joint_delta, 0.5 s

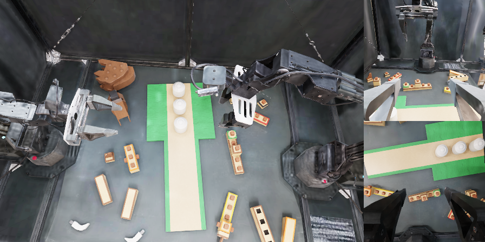R joints -9 -14 3 3 77 -9, 51 -107 298, 0 39 -92, 100 -3 -1, 63. L joints 3 -54 70 1 -15 -2, 10 170 292, 2 -100 -1, -100 -3 4, 63. Camera -260 -17 867, 44 2 -90, 8 -100 1

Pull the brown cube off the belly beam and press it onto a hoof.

R521598413496456521500
